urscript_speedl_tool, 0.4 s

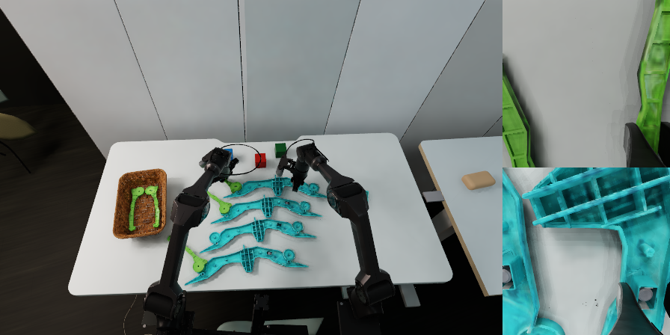R 180 1064 636, -4 100 2, 33 -1 94, 30. L -138 1064 660, -6 98 17, 72 -8 69, 16. Camera 1095, -1 83 56, 100 2 0

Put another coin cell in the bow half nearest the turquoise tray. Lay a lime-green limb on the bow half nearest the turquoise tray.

speedl(in_tool([0.000, 0.000, 0.000, 0.00, 0.00, 0.00]), a=5) # right
rq_move(176) # right
speedl(in_tool([0.008, 0.003, -0.004, 0.00, 0.00, 0.00]), a=5) # left
rq_move(255) # left
